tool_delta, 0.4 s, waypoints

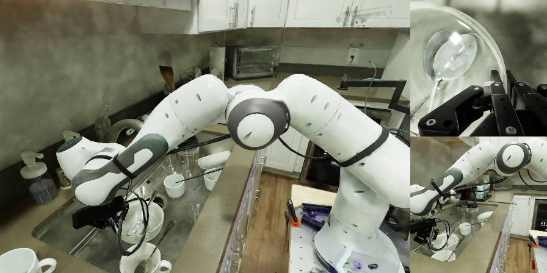R -299 620 495, 16 99 3, -91 16 -38, 10. Camera 479, 0 47 88, 100 0 0

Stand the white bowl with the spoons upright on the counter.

R504491440503497500490
